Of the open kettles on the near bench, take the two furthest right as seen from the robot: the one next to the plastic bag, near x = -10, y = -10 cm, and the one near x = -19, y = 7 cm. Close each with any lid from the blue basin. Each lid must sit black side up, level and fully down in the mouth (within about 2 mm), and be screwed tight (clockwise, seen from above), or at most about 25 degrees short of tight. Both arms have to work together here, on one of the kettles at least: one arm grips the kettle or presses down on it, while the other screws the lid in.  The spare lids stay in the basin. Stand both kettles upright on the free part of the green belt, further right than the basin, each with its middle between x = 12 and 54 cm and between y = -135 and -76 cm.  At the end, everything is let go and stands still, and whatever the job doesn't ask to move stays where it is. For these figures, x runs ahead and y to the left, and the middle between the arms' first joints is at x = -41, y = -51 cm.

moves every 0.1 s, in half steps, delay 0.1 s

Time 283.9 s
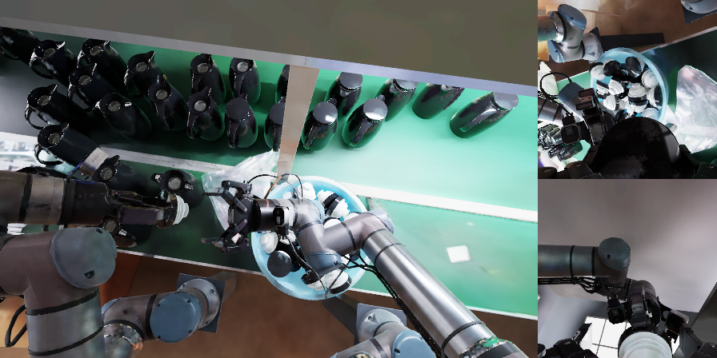C574 R463637270419443490499483599088 L447643276570572504432565534078

L409696626455454579490
L406692635461448582490
L407680637472446583490
L412662636481444579490
L422640628490448574490
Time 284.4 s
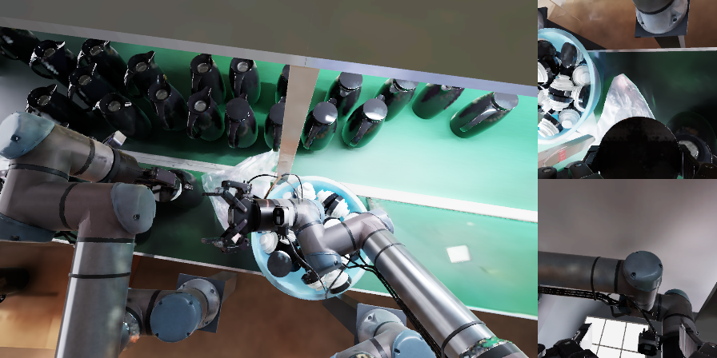C574 R463637270419443490499483599088 L434672295535593497407535503078

L434616615497452565490
L449592596501460552490
L464566572504470540490
L478542546504480526490
L488524526504488514490
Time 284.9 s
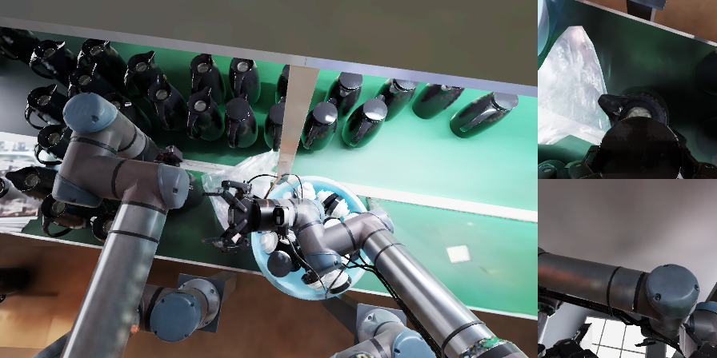C574 R463637270419443490499483599088 L424689311505600499402504479078

L496514513503494508490
L499508506
L501504504
hold
hold
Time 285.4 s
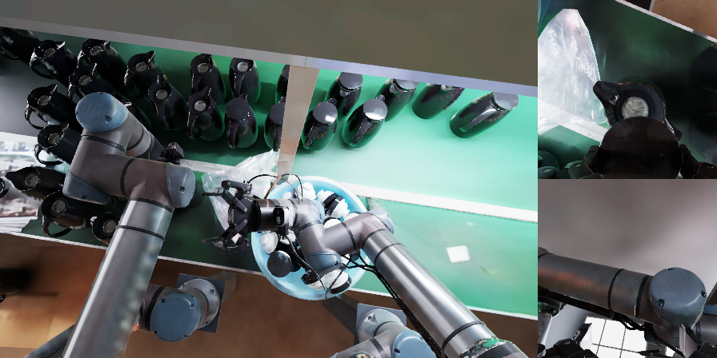C574 R463636270419443490499483599088 L423691314500600500403500476078

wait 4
R497502496
R492506489501494496500
R482514476503488490500
R472526462503480481500
R460540447504472473500
R452556436505464463500
